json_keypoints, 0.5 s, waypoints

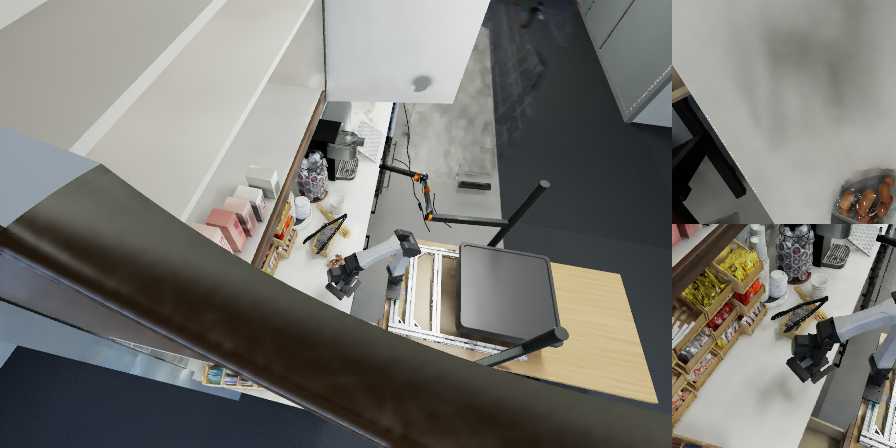R 232 87 287, 16 3 -99, 89 -43 13, 74. Camera 156 680 1719, 12 -53 -84, -98 -22 0
{"arm": {"points": [213.3, 83.5, 404.9, 190.5, 107.5, 280.4, 274.4, 67.0, 292.7]}}

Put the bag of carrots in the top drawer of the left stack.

{"arm": {"points": [312.3, -15.1, 411.7, 271.6, 8.1, 291.7, 352.1, -40.4, 291.8]}}
